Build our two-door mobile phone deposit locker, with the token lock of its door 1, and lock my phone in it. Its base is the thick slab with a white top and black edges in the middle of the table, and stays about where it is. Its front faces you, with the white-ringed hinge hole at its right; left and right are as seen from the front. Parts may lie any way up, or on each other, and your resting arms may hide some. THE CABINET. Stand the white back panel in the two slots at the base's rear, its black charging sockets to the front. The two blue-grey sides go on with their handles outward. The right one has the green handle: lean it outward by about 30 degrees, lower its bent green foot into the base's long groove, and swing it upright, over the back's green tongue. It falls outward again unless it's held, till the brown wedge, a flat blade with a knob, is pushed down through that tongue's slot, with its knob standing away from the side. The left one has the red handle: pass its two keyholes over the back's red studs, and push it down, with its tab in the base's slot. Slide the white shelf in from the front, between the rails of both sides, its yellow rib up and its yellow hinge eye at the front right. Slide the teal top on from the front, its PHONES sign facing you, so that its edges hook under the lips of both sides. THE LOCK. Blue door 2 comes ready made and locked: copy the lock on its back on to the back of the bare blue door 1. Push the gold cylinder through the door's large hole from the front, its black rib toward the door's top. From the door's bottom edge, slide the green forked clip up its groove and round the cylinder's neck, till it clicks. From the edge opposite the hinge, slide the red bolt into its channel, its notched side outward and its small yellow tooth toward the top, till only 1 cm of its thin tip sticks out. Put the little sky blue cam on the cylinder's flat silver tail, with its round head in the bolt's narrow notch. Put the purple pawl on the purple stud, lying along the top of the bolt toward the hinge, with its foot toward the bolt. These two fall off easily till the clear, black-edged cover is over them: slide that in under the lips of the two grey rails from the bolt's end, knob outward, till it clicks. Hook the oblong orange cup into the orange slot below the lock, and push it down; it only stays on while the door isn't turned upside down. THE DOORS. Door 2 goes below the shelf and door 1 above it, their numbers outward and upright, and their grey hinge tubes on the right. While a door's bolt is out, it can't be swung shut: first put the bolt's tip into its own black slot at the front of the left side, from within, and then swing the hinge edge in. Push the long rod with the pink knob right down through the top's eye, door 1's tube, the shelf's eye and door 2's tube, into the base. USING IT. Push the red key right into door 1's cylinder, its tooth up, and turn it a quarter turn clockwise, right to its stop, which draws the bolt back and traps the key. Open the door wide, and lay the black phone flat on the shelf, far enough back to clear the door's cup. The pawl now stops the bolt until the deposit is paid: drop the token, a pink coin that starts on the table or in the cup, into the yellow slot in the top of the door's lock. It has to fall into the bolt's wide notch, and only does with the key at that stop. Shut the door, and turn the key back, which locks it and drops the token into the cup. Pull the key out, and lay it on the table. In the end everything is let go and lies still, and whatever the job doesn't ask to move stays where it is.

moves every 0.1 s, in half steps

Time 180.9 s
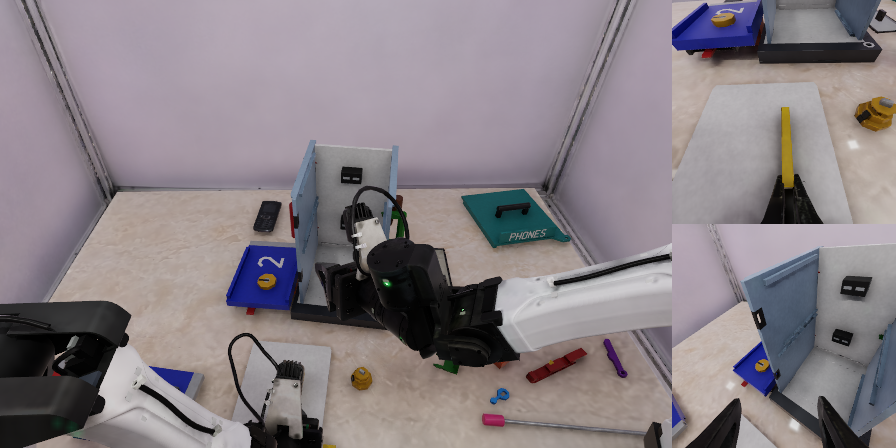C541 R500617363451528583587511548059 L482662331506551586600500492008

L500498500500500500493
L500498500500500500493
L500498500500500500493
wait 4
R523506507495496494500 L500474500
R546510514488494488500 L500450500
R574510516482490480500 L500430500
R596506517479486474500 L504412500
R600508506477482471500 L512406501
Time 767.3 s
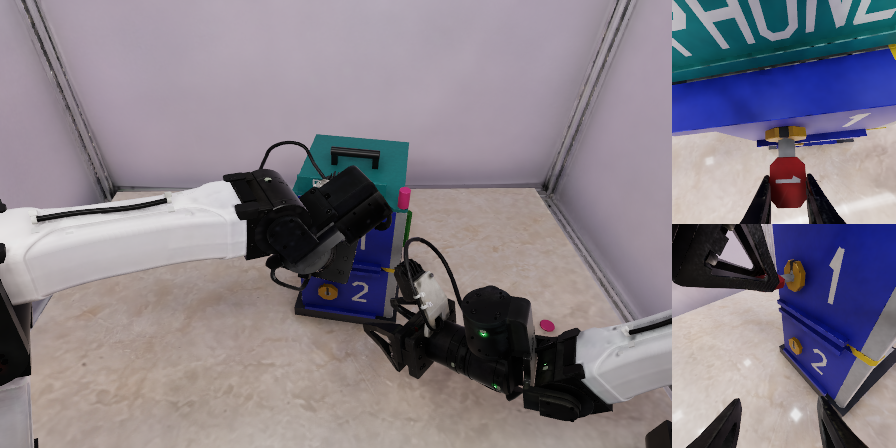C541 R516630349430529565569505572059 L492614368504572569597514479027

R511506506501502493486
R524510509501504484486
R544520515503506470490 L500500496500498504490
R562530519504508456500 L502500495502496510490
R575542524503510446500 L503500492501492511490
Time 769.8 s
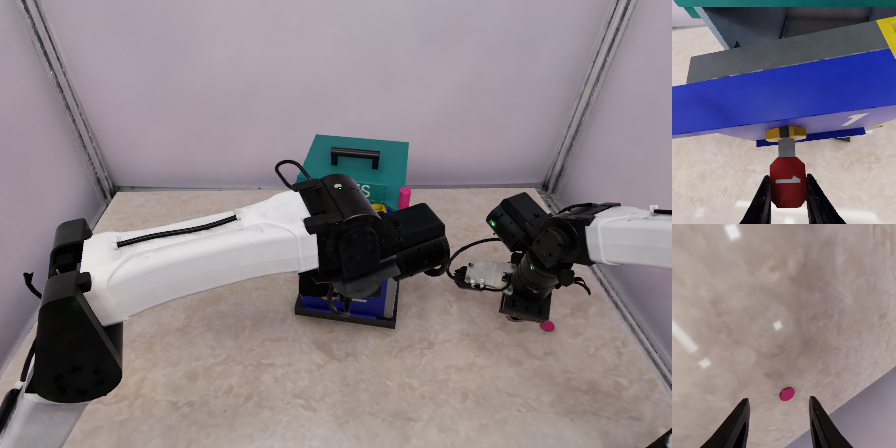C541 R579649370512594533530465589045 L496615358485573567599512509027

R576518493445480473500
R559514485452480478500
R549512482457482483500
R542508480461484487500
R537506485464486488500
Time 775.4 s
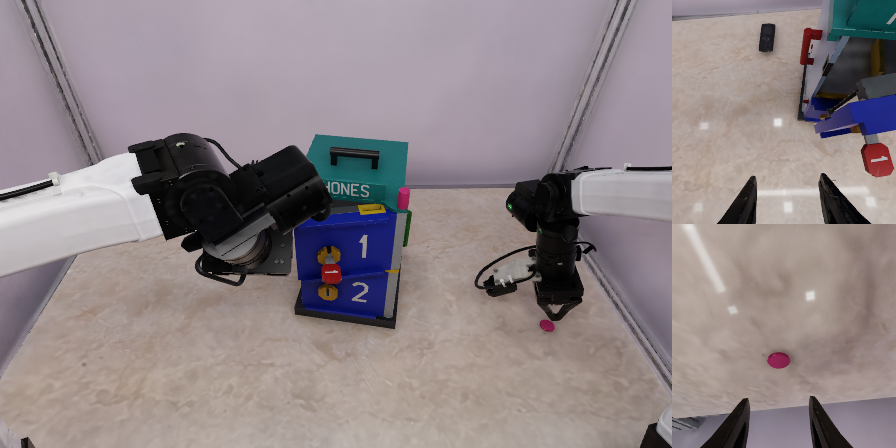C541 R596653372525597498514498599045 L471605357497579562600503501048

L467536524493518486500
L448548526489520485500
L459532526493514486500
L472530526494518478460
L480542527491520471460
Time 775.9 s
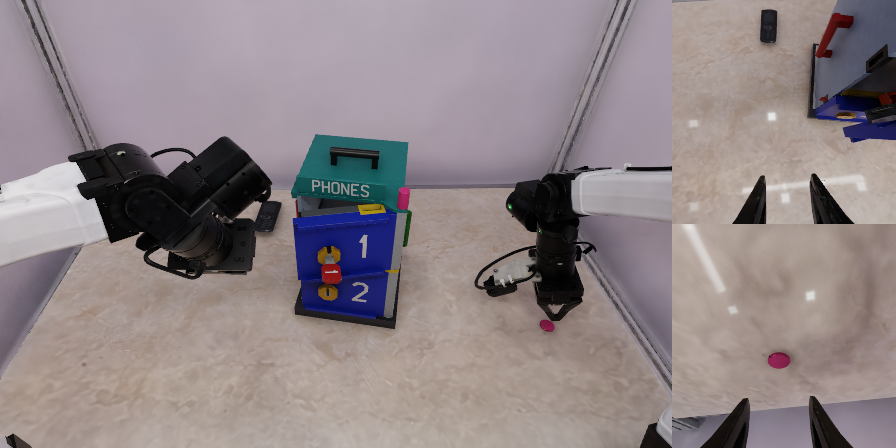C541 R596653372525597498514498599045 L460612361505583556600496496020

L474556525487522473467
L479552534485518463493
L503540534485520454500
L529534533483520446500
L539528530482518442500
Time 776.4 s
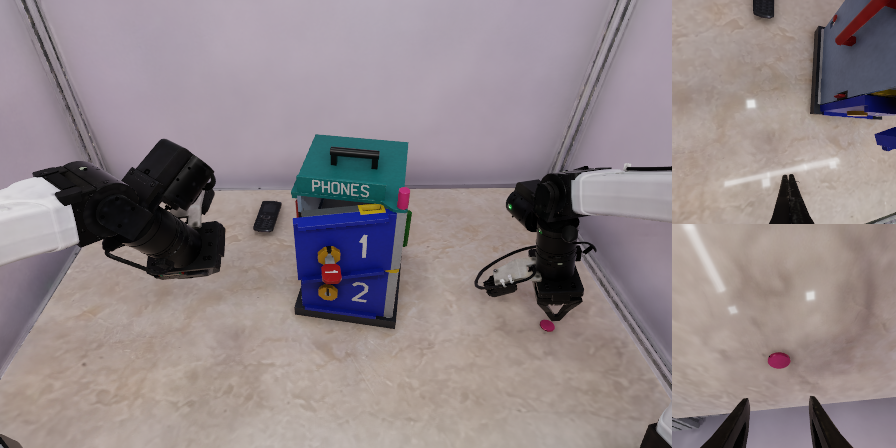C541 R596653372525597498514498599045 L452622366523586545597476495000

L555516527481516440500
L563516526479514441500
L566518524474510444500
L567516521470508446500
L569506521467504445500
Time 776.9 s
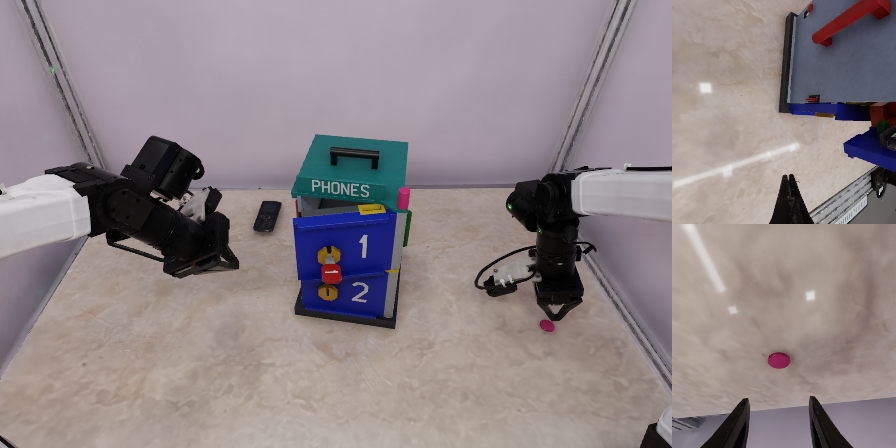C541 R596653372525597498514498599045 L459626370548582530586450499000

L570494522467502445500
L574480525467500445500
L575476524466500445500
L574476521463500449500
L572480517459500451500
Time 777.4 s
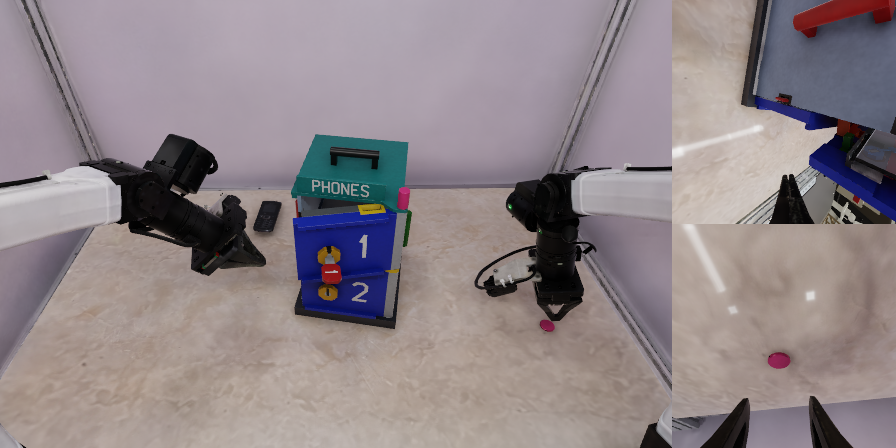C541 R596653372525597498514498599045 L470626373567573514571432514000

L570482513456500454500
L569482510458500458500
L556482507463502464500
L547484502470502470500
L541488494482504475500
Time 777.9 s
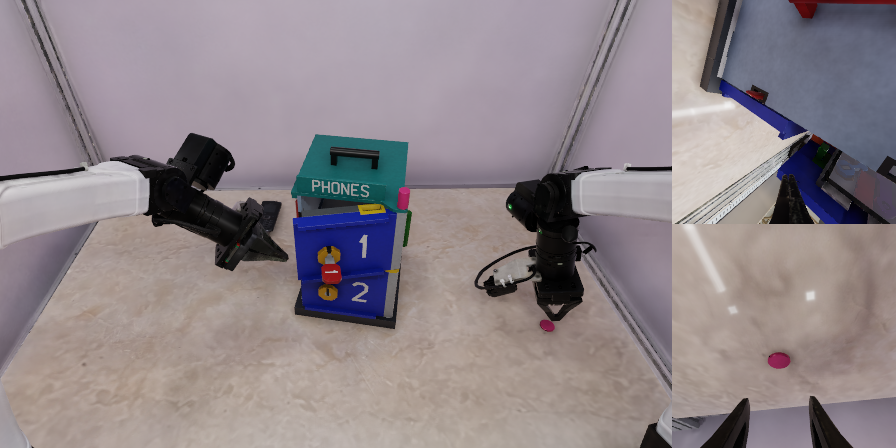C541 R596653372525597498514498599045 L478626374578563502559426533000

L541496488489504481500
L538502482495504485500
L541510474496504486500
L538514454495500489500
L530508442498496490500
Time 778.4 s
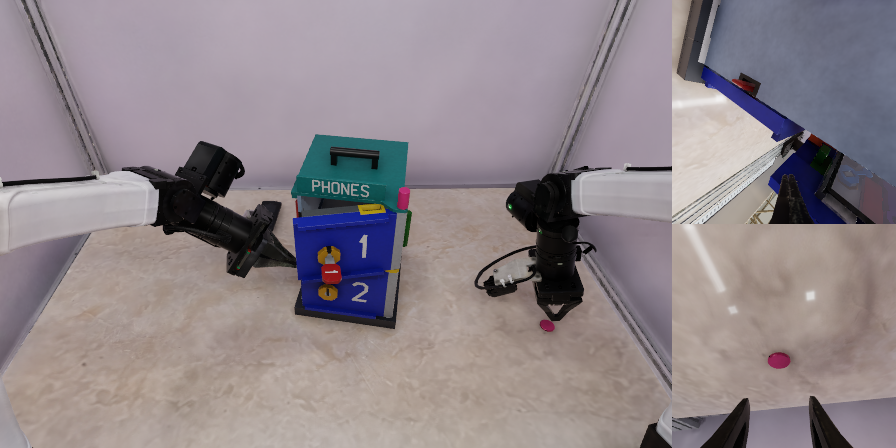C541 R596653372525597498514498599045 L483628370580560499556426537000

L527496434500490491500
L526480437507488490500
L532476445508484489500
L533484449507482490500
L537492452505482491500
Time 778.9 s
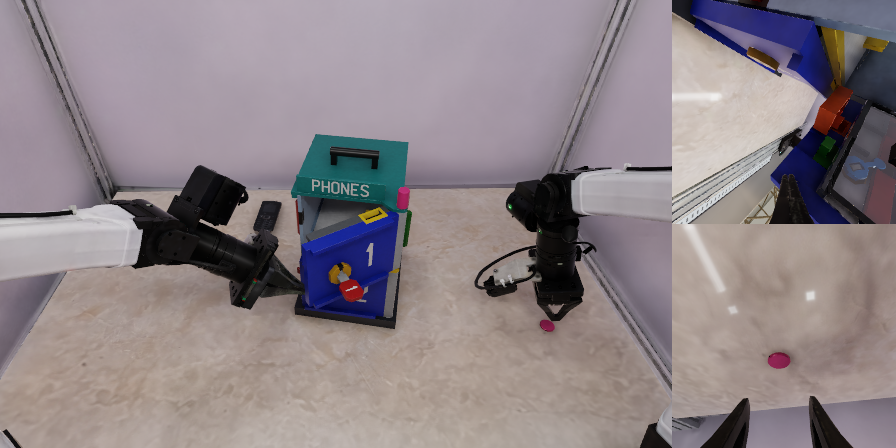C541 R596653372525597498514498599045 L487627356580559504553426541000

L538494454503480492500
L540492459503480492500
L543492460505478491500
L547492463505478491500
L547492465505478491500
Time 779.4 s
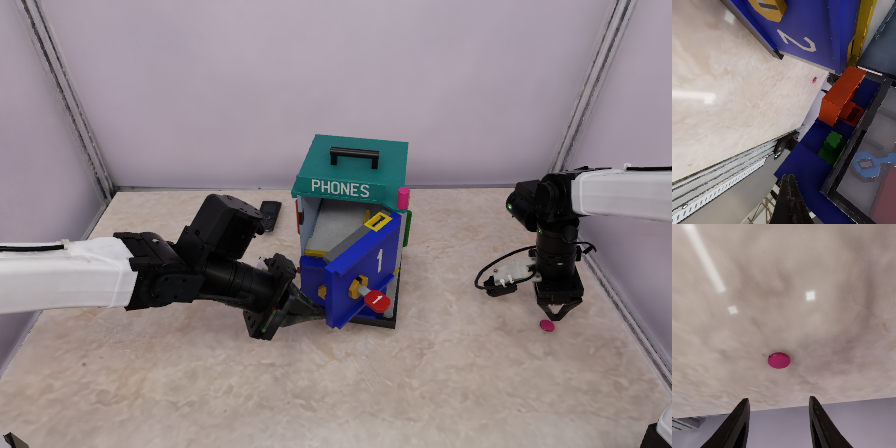C541 R596653372525597498514498599045 L495627346579560511550426545000

L550492470503478492500
L553490475503476492500
L554490479503476492500
L558492482503476492500
L563494488503476492500
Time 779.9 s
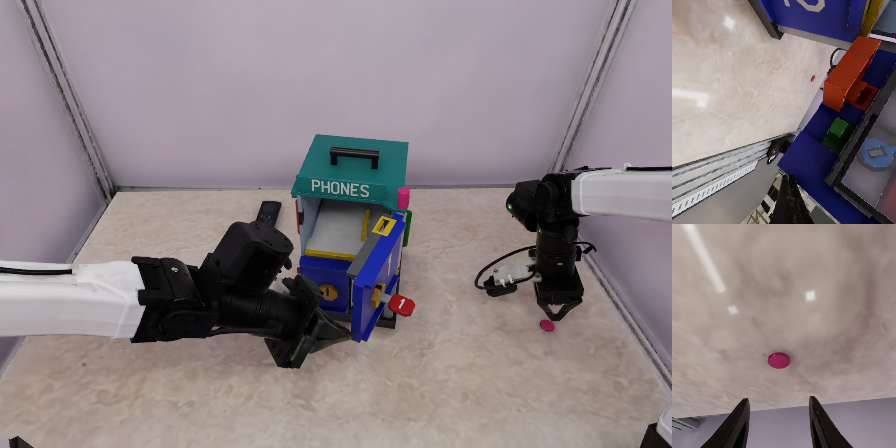C541 R596653372525597498514498599045 L504627337578560518546426549000

L571492496505476491500
L569486501504478489500
L562482506506478489500
L555482509505480487500
L552482511506482489500
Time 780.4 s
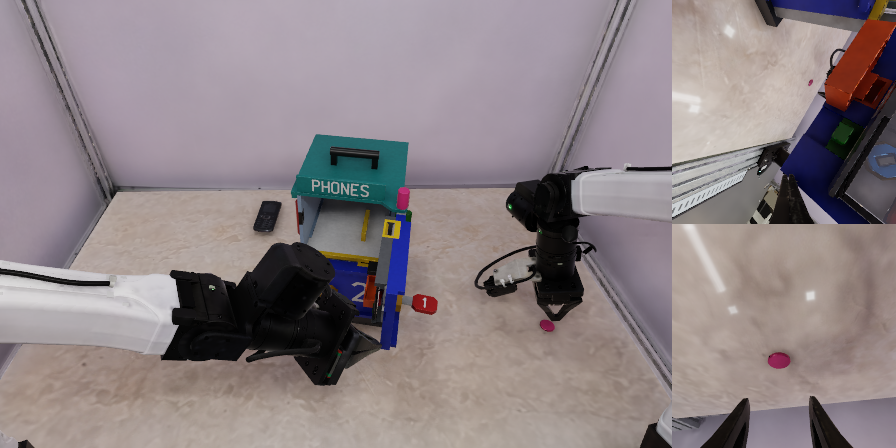C541 R596653372525597498514498599045 L513628334575561526542426553000

L541484512504486489500
L538484511504488489500
L536486510504490489500
L536488505502492490500
L532492503503494492500
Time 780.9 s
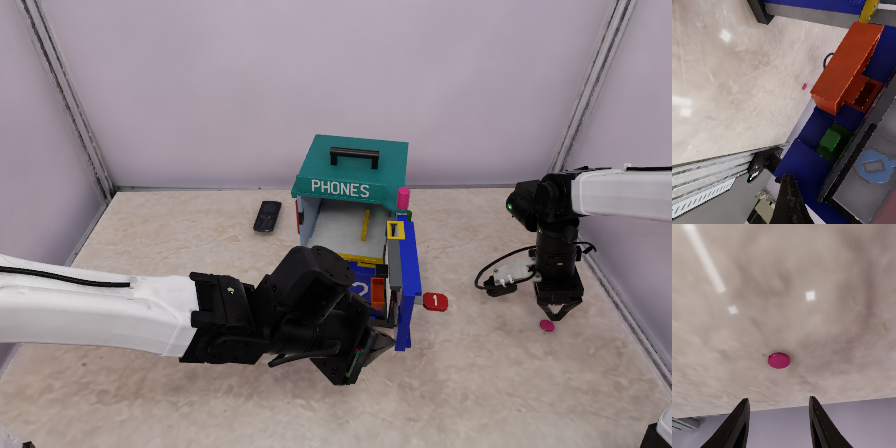C541 R596653372525597498514498599045 L517627335574560530538425554000

L532492503503494492500
L532492503503494492500
L534492502503494492500
L533494500503494492500
L527494501503496492500
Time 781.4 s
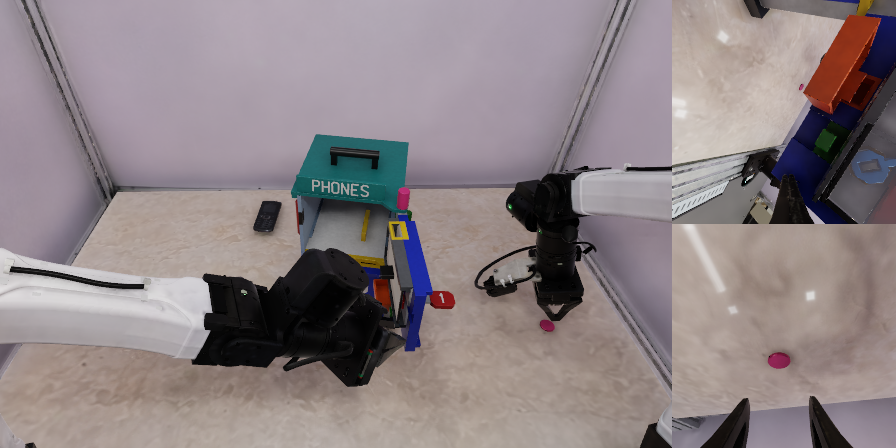C541 R596653372525597498514498599045 L521627335574559533536425555000

L521496501501496493500
L516496501501498493500
L517494503501498493500
L516494501504498494500
L516494501504500494500
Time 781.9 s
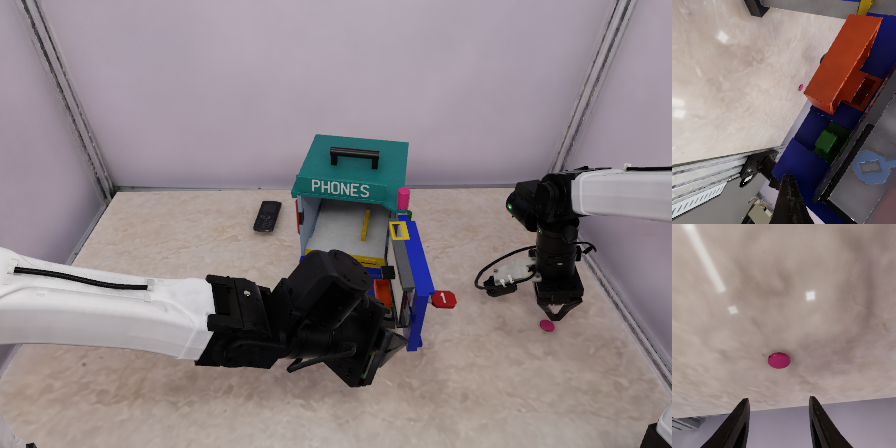C541 R596653372525597498514498599045 L521627335573559533535425555000

L516494501504500494500
L513494500502500495500
L510492502
L504492500
L502494499
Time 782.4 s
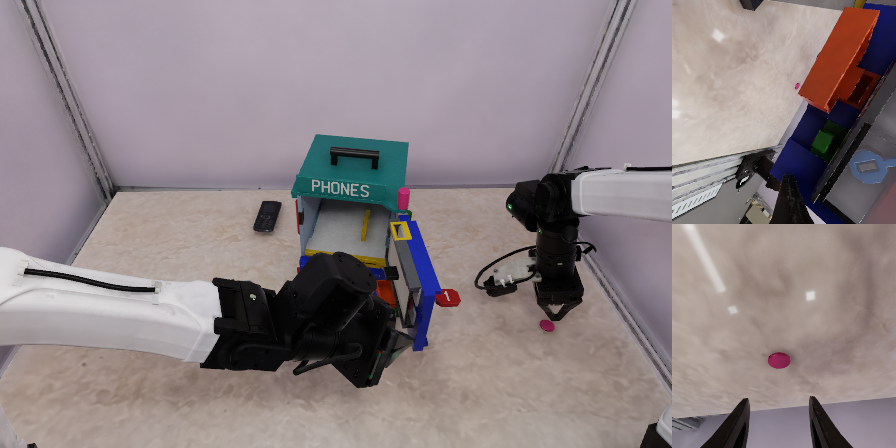C541 R596653372525597498514498599045 L523626335575557534533423555000

hold
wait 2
L479494497
L460488495
L431496504510498507500
L406506511518498514500
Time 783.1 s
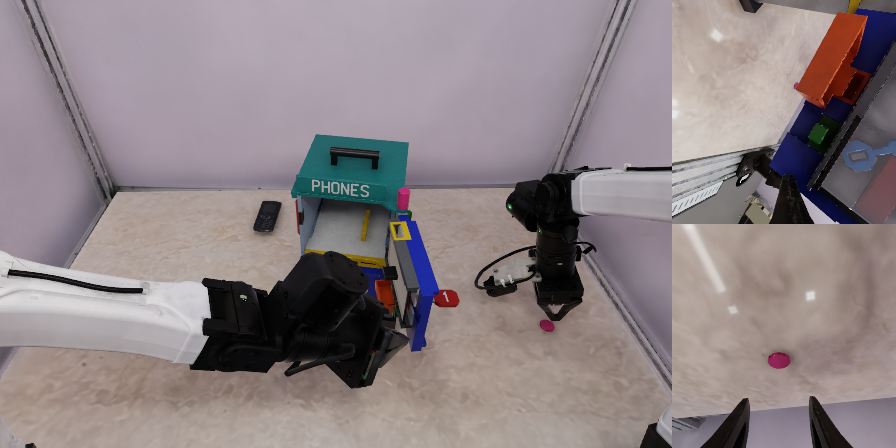C541 R596653372525597498514498599045 L520625334575556535533423554000

L413514517520498515500
L415526531525498519500
L412536543526498523500
L401544549529498528500
L398544552531498529500
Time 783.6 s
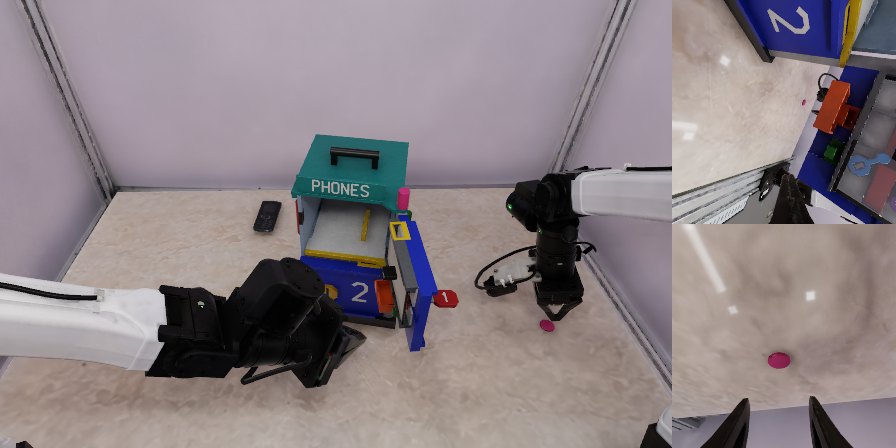C541 R596653372525597498514498599045 L506630339568559542541421544000

L403538552533500529500
L407540550533500529500
L406544553532500531540
L406544555531502534540
L410542553531502532540
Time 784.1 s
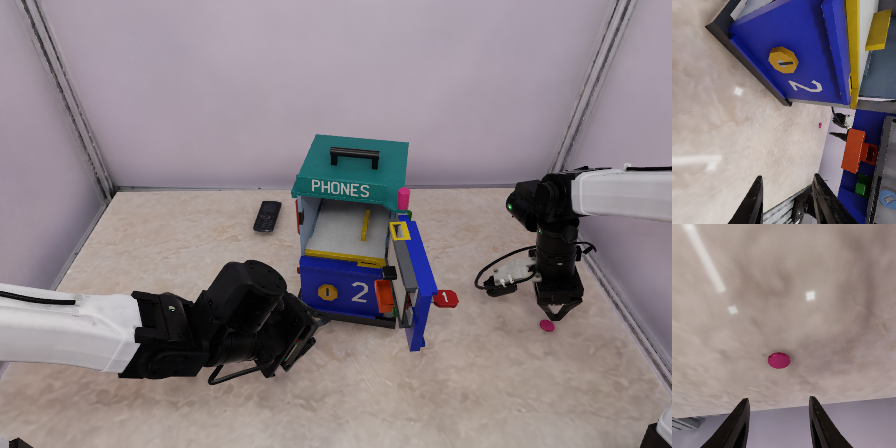C541 R596653372525597498514498599045 L491637348559562553554422532040

L413540554530502535533
L413542554530504535528
L418538552527504534515
L418538556526504536500
L419538558527506538500
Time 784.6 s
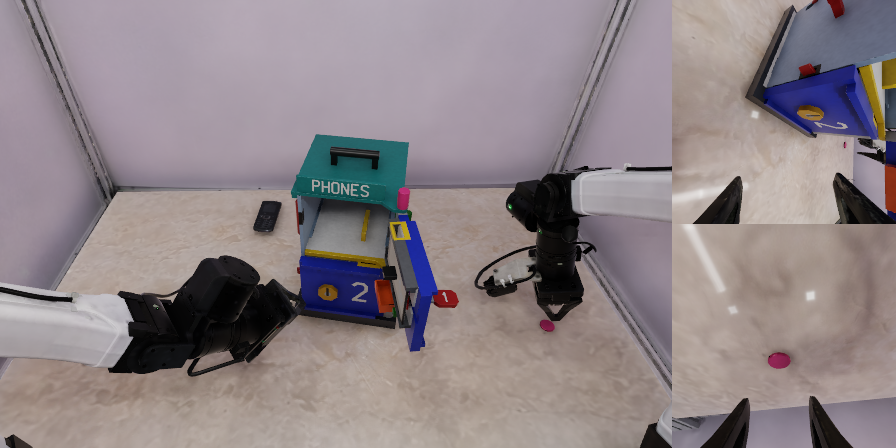C541 R596653372525597498514498599045 L478642359548562562567428520070

L426536555524506537500
L426544559521506541500
L428550563519506544500
L432548558518506542500
L436542565518508542500
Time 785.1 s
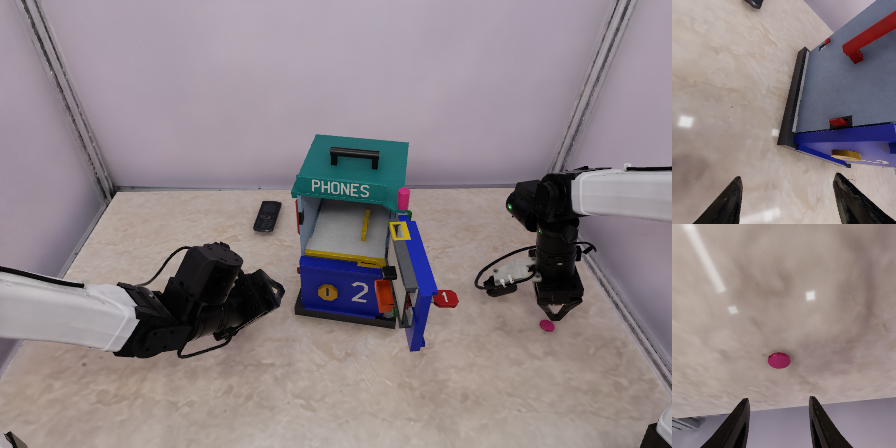C541 R596653372525597498514498599045 L467647371537563569580441511070

L443530571520508542500
L446524574519508540500
L456514585520508537500
L463504590521508536500
L464502597521508536500
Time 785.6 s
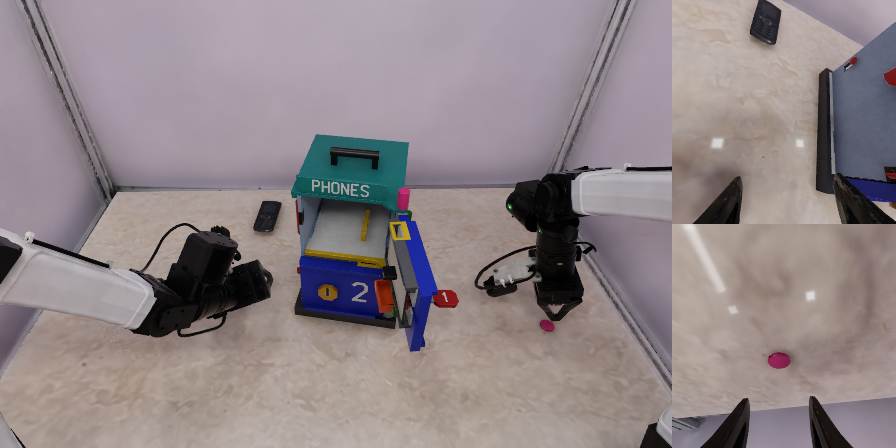C541 R596653372525597498514498599045 L459651386527562573591458503070

L471502569515506528500
L471504571514506529500
L473504574514506529500
L473506592515504533500
L471508571512502525500
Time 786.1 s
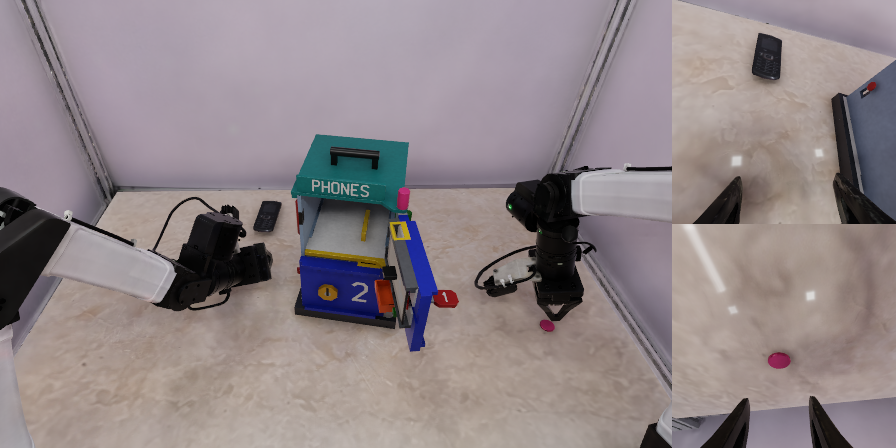C541 R596653372525597498514498599045 L457652401520559578596471497070

L475508569512502525500
L479506572513504527500
L482504593514502529500
L479504574511502524500
L479506572509500524500
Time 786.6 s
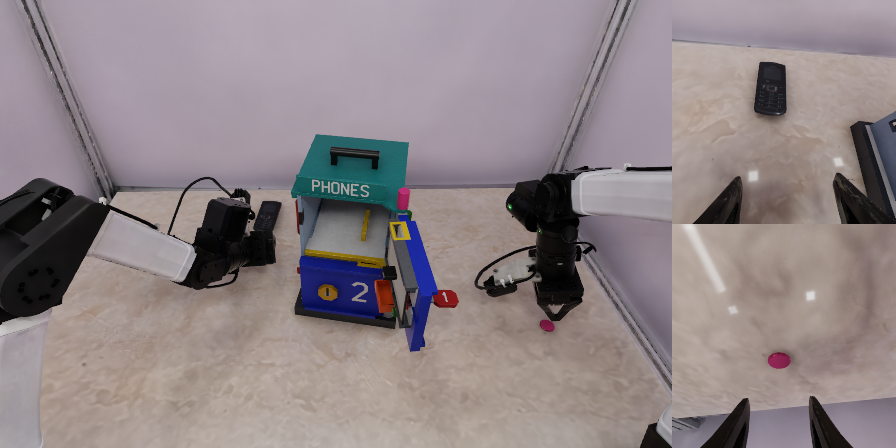C541 R596653372525597498514498599045 L457652415515555582598484493070

L480508571510500526500
L485508582510500526500
L481514562507500523500
L476522549505500520500
L477526540501500517500
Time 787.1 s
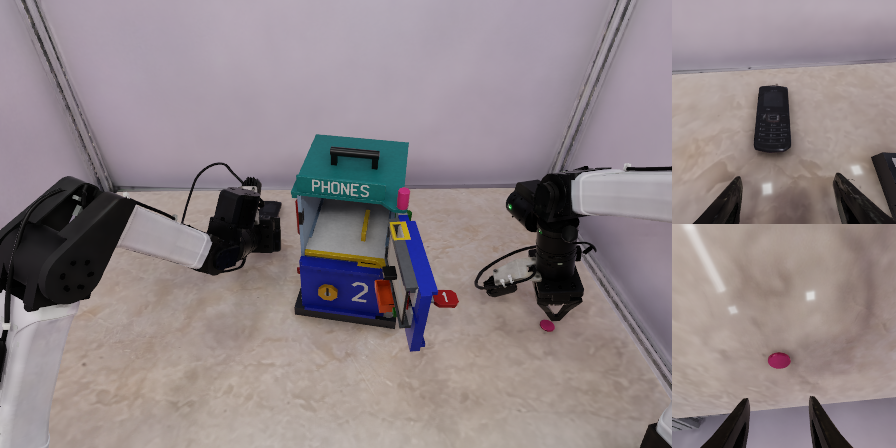C541 R596653372525597498514498599045 L458653426511551585599494491070

L482526542502498514500
L483524539501498513500
L480516527502498508500
L478516519501498506500
L477516517
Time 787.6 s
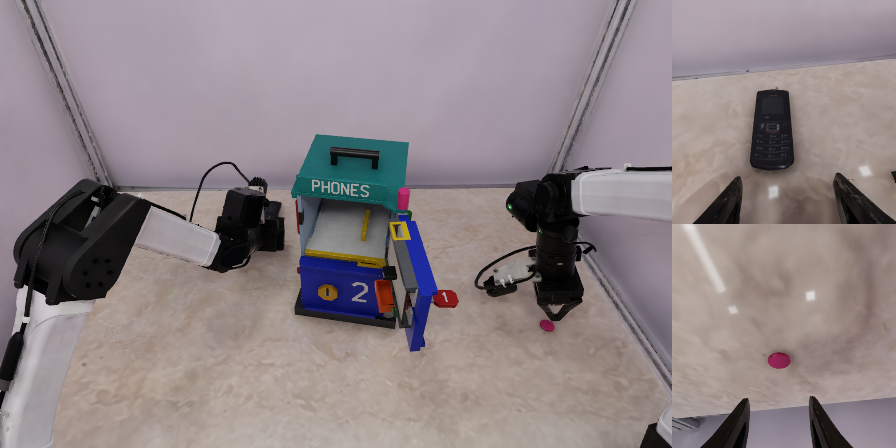C541 R596653372525597498514498599045 L458656431509551586600498491070

L478520519
L481522520
L480522518
L480520518
L481512516
